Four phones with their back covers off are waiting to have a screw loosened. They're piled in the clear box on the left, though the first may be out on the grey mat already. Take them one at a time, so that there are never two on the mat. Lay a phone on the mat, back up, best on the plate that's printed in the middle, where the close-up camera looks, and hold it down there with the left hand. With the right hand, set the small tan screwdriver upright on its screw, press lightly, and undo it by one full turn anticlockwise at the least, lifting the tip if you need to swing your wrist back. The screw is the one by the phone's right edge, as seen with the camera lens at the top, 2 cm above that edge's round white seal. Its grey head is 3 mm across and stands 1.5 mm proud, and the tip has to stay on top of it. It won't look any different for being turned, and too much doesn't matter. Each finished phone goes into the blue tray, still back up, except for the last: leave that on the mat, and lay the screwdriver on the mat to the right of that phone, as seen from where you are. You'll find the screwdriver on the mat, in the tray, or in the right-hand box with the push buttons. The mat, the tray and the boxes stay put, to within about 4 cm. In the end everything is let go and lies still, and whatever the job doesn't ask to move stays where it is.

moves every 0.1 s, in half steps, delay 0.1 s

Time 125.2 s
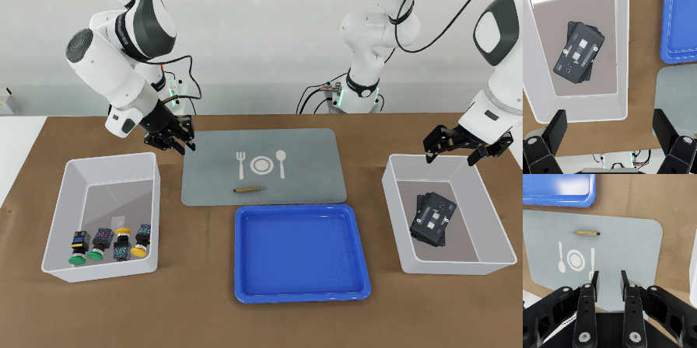C554 R459672390542591505410542490030e405575498 L607646361499600510400498507087e604584475

hold
L496502500500502502500e500500500
L484506499500506504500e498500500
L464514497499514510500e496500500
L436524495497524516500e494500502
L410536493496534524500e492498501
L388546494494542530500e490498505
L372552498491548535500e487498507
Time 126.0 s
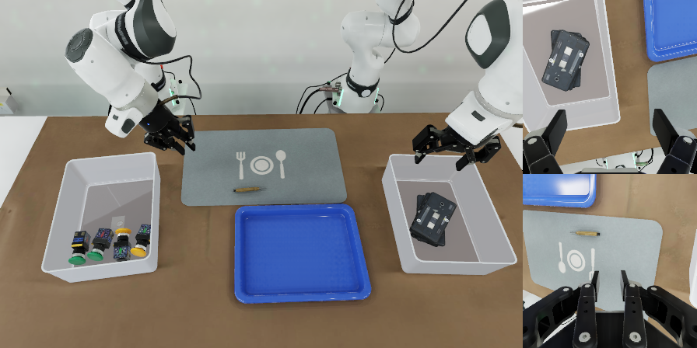C554 R459672390542591505410542490030e405575498 L598649361493599509402492519087e603584474

L359554504489552539500e485496509
L351554509487554543500e485494513
L343552514483556545500e485494513
L340552520480556547500e485494515
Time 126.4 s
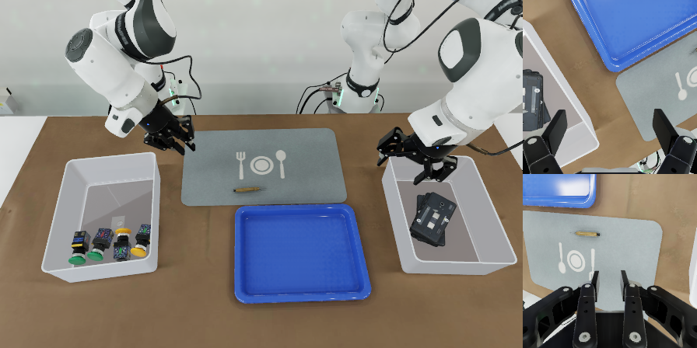C554 R459672390542591504410542490030e405575498 L574657360474596509416473548087e601585474

L338552526476556546500e483492517
L339550532475554546500e483492519
L343548536471550546500e482492521
L351546541469546546500e484492521
